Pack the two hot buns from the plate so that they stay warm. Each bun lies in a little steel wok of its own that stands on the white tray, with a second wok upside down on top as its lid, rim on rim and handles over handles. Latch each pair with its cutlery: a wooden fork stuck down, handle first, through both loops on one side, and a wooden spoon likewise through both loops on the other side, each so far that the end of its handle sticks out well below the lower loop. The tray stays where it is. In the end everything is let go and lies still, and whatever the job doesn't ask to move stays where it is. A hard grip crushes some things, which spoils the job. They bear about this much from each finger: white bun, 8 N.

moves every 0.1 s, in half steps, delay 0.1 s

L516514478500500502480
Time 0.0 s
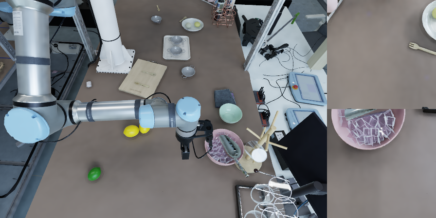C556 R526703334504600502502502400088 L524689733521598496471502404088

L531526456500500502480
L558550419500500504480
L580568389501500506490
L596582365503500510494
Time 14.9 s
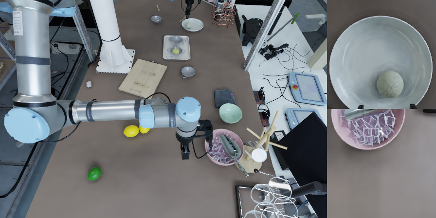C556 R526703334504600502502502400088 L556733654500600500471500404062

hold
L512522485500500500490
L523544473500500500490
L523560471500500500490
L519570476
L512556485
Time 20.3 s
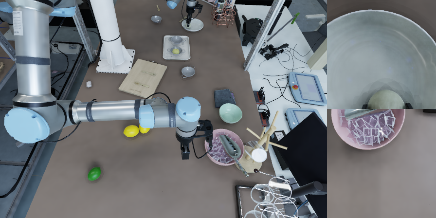C556 R526703334504600502502502400088 L559749650500600500471500404052

hold
L500504500
hold
hold
hold
L500502500
hold
L500504500
hold
hold
L500504500
hold
L500500500
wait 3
L500470500
L500442500
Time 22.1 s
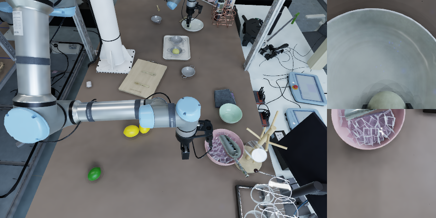C556 R526703334504600502502502400088 L559750650500600500471500404053

L480416464
L460398432
L433412389
L416430358
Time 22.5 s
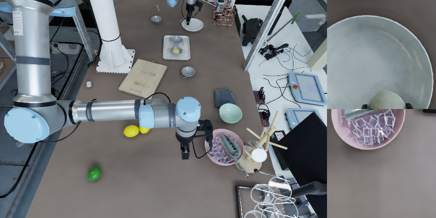C556 R526703334504600502502502400088 L557742646500600500471500404053

L401456336
L394472325
L391484317
L389490313
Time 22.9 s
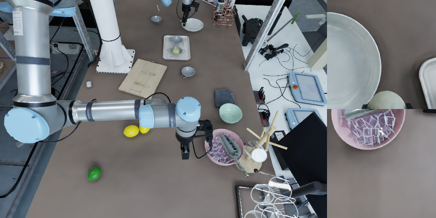C556 R526703334504600502502502400088 L548736631500600500471500404053

L396494324
L404496338
L421496366
L436496390
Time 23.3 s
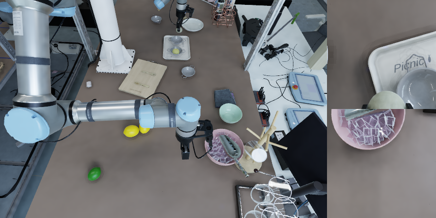C556 R526703334504600502502502400088 L535735609500600500471500404053

L456498426
L473498453
L485498473
L493498487
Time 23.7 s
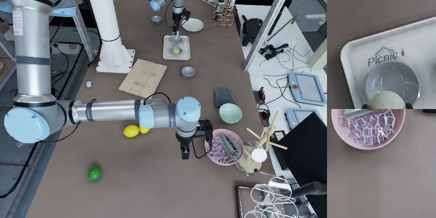C556 R526703334504600502502502400088 L528735597500600500471500404053

L497498494
hold
hold
hold
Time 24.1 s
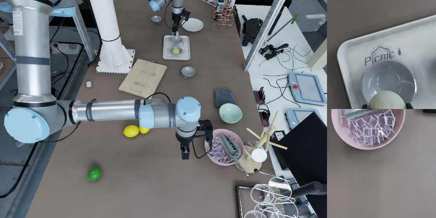C556 R526703334504600502502502400088 L527735595500600500471500404053

hold
L511518491
L520536484
L524562481
L522582481
L517582488
L509576493
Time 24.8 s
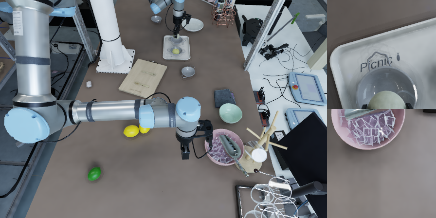C556 R526703334504600502502502400088 L529739593500600500471500404053

L506554497
L502536500
L502520500
L500510500
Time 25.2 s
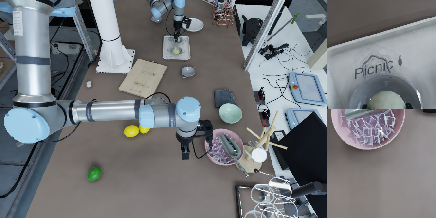C556 R526703334504600502502502400088 L530747592500600500471500404053

L500506500
hold
hold
hold
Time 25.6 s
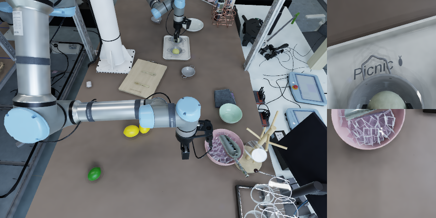C556 R526703334504600502502502400088 L530749592500600500471500404053

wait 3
L500500500500500500506
L500500500500500500506
L500500500500500500506
L500500500500500500506
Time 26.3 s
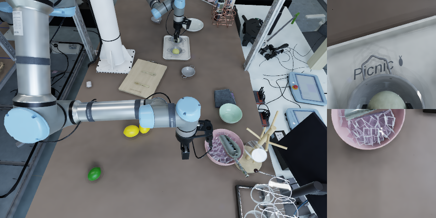C556 R526703334504600502502502400088 L530749592500600500471500404055

hold
hold
hold
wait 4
R503506530500496500464 L500470500
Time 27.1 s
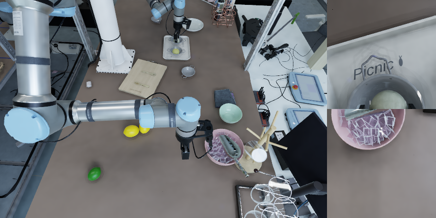C556 R526703334504600502502502400088 L530749592500600500471500404058

R505512560500494500464 L500442500
R510520610500486500464 L499414492485476488500
R512528650498482500490 L499398488469454475500
R514534680498476500475 L498398482452432469500
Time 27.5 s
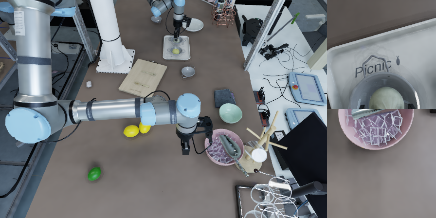C556 R527704340504600502504502400070 L530744592502600498473499404058

R514538698498470500489 L497400476440418464500
R515540708498466500500 L493408471430410471494
R517540713498462500500 L493412469423408478494
R518540717498458500500 L491416469416408489494
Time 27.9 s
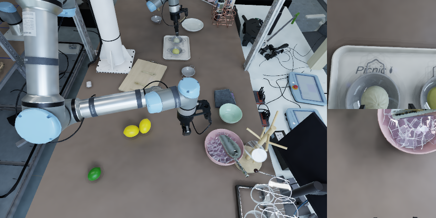C556 R528709363504600501516501401052 L530732589519596479503478402058

R516540718498456500500 L491420469411410500490
R516540720498454502500 L489424469409414512500
R516540720498454502500 L489426471406418520500
R516542718498452502500 L489430471405424533500
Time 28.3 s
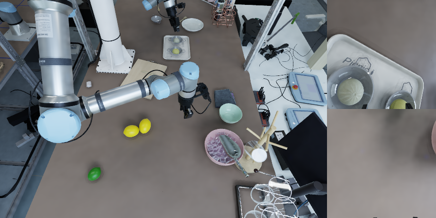C556 R530713385503600501531500405052 L529724586533585460532450420052

R516542718498452502500 L489434473404428541500
R516542718498452502500 L489436473405436553500
R516542718498452502500 L487438473406442561500
R516542716498454502500 L487440473409448568500
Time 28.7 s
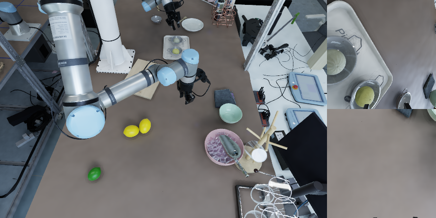C556 R533719415502600501551500414052 L528715581539568437564431465048

R514542716498454502500 L487440475412454576500
R514542718500456502500 L489438475415460584500
R514542718500456500500 L489440475417466590500
R516542718500460500500 L487440475422474595500
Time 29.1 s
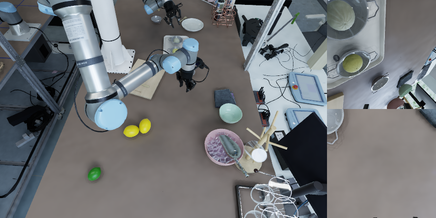C556 R535724441501600500567500426052 L526708578535552422586449504048

R516542716500462500500 L487440475424480599500
R514538702498468502500 L487440473431486602500
R513536688498472502500 L487440473433492606500
R509530658498478502500 L487438473440498609500
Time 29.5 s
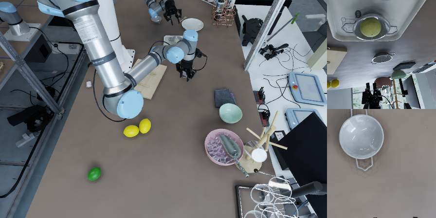C556 R537729466501600500578500437052 L524700574525537410597492523048

R508524632500484500500 L487438473442502611500
R506516592500490500500 L487434473448508614500
R502510558500494500500 L487432473450512614500
R502506534 L487434473457518607500
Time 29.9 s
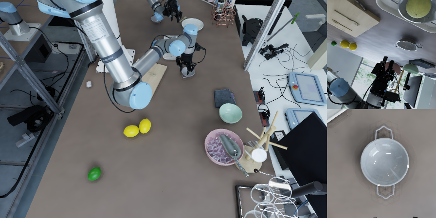C556 R538732481500600500582500443052 L523694571513523404591536521048

R500504518 L487434473463520601500
R501502510 L487442475471520584500
R501502506 L490448479478518571500
L492462485485512548500
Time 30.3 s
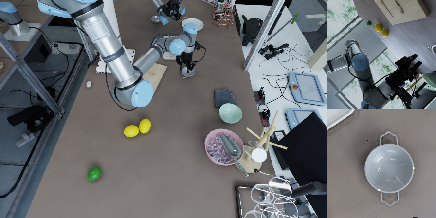C556 R538733485500600500583500444052 L521685567498506400564577504048

L497476492491508531500
L500486496496504517500
L500494500497502508500
hold
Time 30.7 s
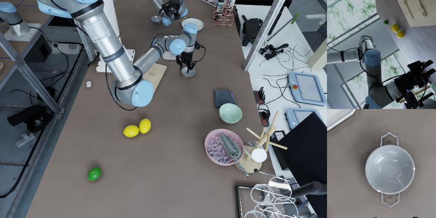C556 R538733486500600500583500444052 L520682565494501400551586497048

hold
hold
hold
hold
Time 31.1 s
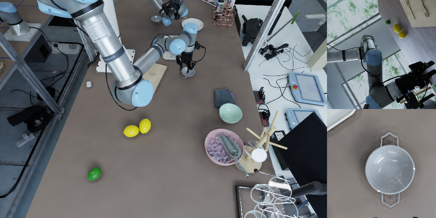C556 R538733486500600500583500444052 L520681566493500400549587496048

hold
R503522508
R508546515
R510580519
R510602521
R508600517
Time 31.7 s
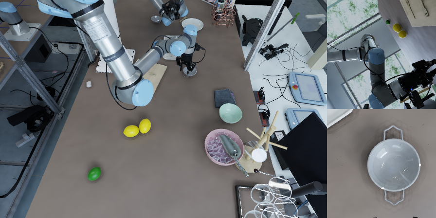C556 R539736486500600500583500444052 L520681566493500400550587496048

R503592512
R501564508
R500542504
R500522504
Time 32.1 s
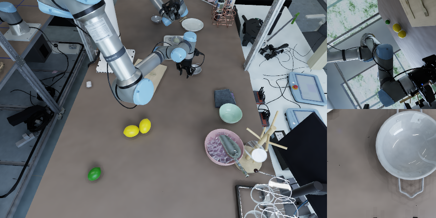C556 R540748488500600500583500444052 L520681566493500400550587497048

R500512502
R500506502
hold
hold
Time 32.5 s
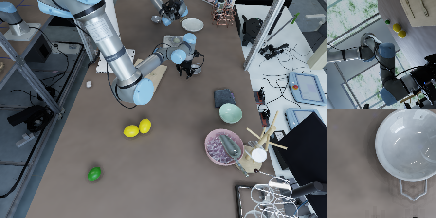C556 R540750488500600500583500444052 L520681566493500400550587497048

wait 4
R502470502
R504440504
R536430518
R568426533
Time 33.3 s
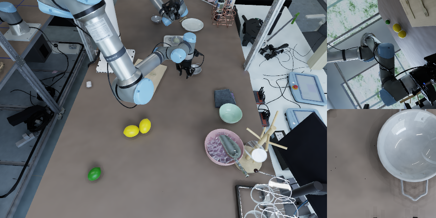C556 R539749489500600500583500444052 L520681566493500400550587497048

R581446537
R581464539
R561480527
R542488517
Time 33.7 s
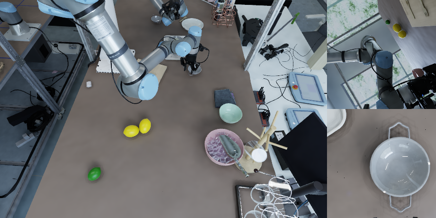C556 R547742493500600500583500444052 L520681566493500400550587496048

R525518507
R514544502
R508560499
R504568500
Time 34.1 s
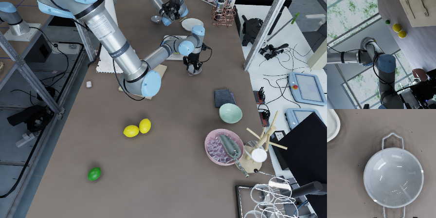C556 R552743495500600500583500444052 L520681566493500400550587496048

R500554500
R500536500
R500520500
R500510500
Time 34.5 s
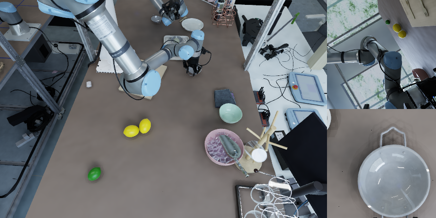C556 R552749495500600500583500444052 L520681566493500400550587496048

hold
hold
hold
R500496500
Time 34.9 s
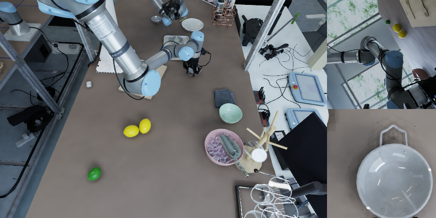C556 R552751495500600500583500444052 L520681566493500400550587496048

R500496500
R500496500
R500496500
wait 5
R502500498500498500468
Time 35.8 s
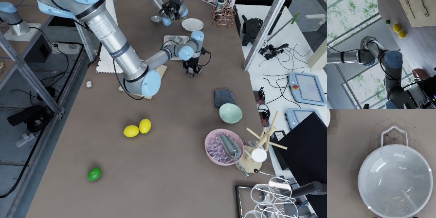C556 R552750495500600500583500444052 L520681566493500400550587497048

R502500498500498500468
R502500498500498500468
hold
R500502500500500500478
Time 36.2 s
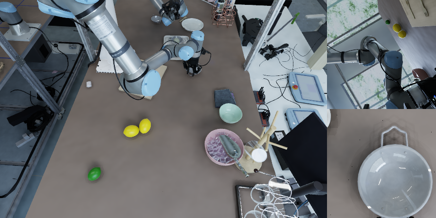C556 R552750495500600500583500445042 L520681566493500400550587497048

R500502500500500500484
R500502500500500500484
R500502500500500500484
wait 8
R496470500
R496438502
R471398529520508500490
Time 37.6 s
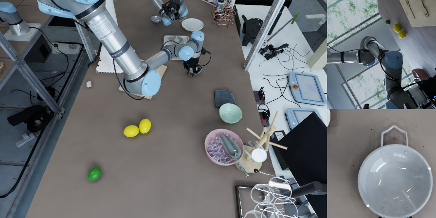C556 R552750495500600500583500445036 L520681566493500400550587497048

R446370554538514498490
R413364588562522499490
R390366613582526499490
R375378628597530503490
